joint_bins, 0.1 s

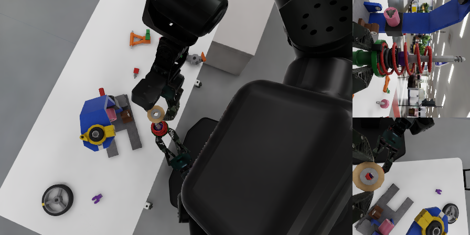R joints -56 -60 51 -149 -77 79 7, 264 -77 321, 6 47 -88, 99 -13 0, 52. L joints 4 15 -64 -51 -2 -58 31, 254 -56 111, 82 -57 1, -57 -82 2, 26. Camera 161 16 958, 7 -16 -98, -93 -38 0

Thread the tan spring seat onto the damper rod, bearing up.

126 129 138 127 145 124 141 30 128 128 128 128 128 128 128 0
